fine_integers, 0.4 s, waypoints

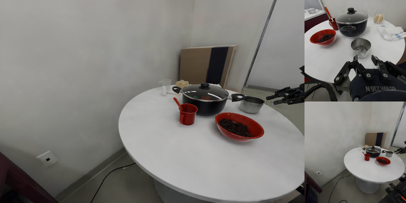R 453 -396 70, 62 56 -55, 66 -75 -3, 57. Camera 245 356 370, 82 -32 -47, -40 -92 -7
45257,-39638,6996,-23391,-8600,-12370,5686

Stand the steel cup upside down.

45827,-38013,6146,-23698,-8832,-12345,5671
